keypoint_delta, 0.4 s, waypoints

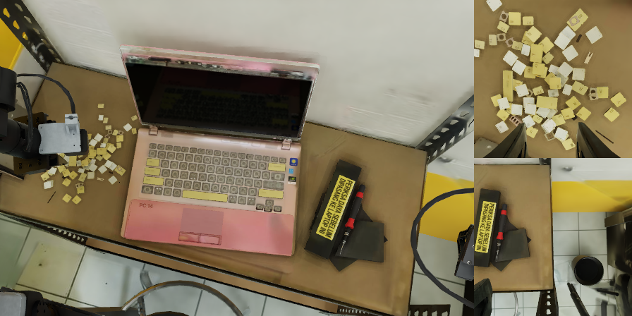R 349 584 71, 14 88 45, 97 -2 -25, 98. L -341 796 279, 22 96 14, 14 11 -98, 37. Camera 895, 0 95 32, 100 0 0

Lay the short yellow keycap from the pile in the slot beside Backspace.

L494552515495500499511500490
